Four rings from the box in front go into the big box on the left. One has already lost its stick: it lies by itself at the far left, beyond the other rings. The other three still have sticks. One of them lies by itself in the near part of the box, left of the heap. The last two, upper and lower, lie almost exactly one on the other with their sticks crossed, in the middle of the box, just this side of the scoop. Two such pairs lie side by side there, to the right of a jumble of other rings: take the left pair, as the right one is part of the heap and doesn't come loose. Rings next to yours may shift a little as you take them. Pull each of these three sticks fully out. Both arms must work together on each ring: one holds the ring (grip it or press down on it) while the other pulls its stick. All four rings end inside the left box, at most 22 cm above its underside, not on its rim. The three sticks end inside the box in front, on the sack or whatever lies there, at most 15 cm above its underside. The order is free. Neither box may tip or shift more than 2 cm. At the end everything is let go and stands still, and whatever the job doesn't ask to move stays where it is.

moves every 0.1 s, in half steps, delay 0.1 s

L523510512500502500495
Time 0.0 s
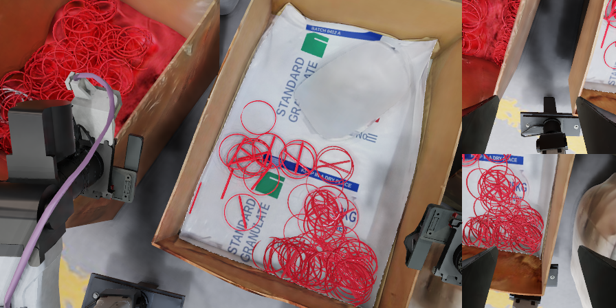C580 R581657245510589545598500478087 L449657275510590543598500478087

L543520524502502499495
L563530533502502499493
L565536534499500498495
L565538534498498501492
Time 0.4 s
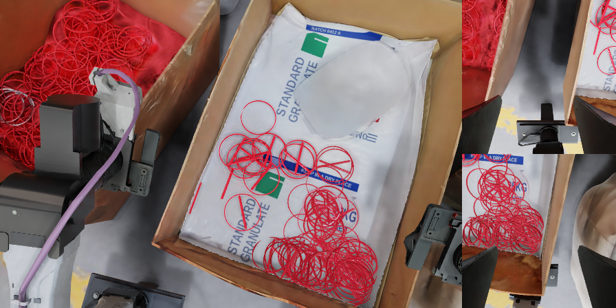C580 R581657245510589545598500478087 L458661280513588545596500473078

L564536535498498501495
L564536535498498501493
L564536535500496500495
L564536535500498500492
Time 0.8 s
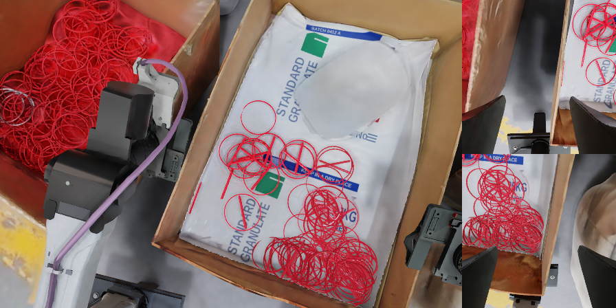C580 R581657245510589545598500478087 L468666285514588545596500471071

L564536535500498500495
L564536535500498500492
L565536537501498502495
L565536537501498502492
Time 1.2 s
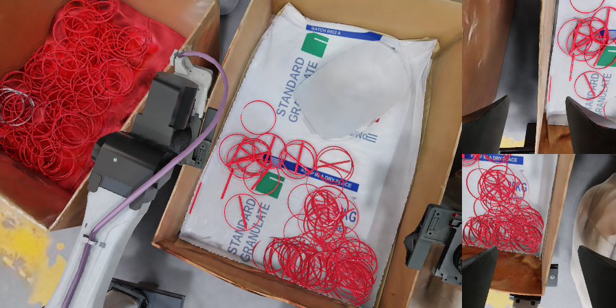C580 R581657245510589545598500478087 L480672291515588544595499469062

L566532538503498501495
L567528540506498499492
L569522544508500498495
L569520544508500498493
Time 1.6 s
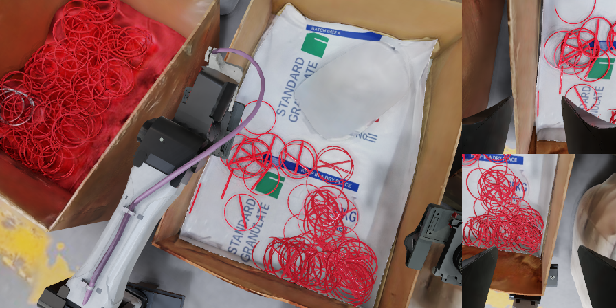C580 R581657245510589545598500478087 L490681296515589543594500467052

L567522545508500498495
L567526545508500498492
L566528543508500498495
L566530543508500498493
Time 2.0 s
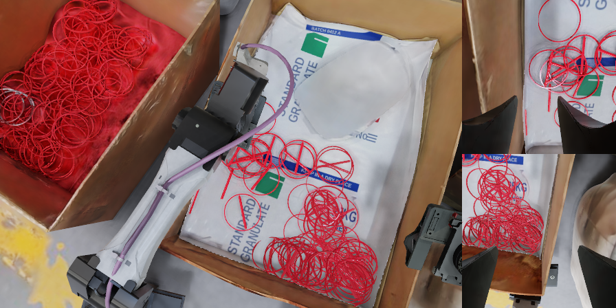C580 R581657245510589545598500478087 L501687302516589544594500465043

L567532540508500498495
L565534541508502498492
L565534541506502499494
L565534541506502499492
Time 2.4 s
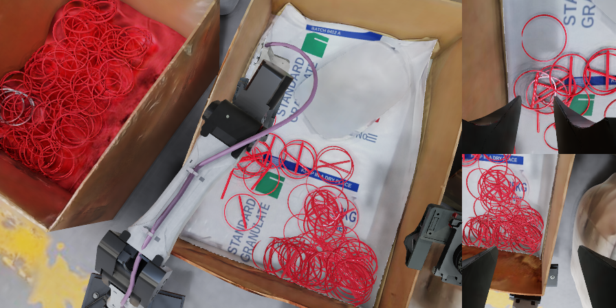C580 R581657245510589545598500478087 L511696307517588544593500463034

L568536542507502496495
L567540540507502496493
L563540538508502498495
L544524528508500498500
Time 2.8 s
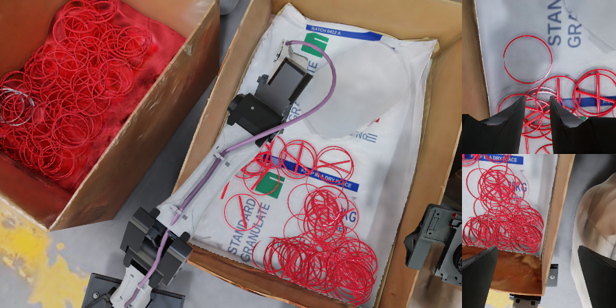C580 R581657245510589545598500478087 L521705313519588544592500460026

L530526520506498499500
L522524518507498496500
L519532517505498497500
L512538505
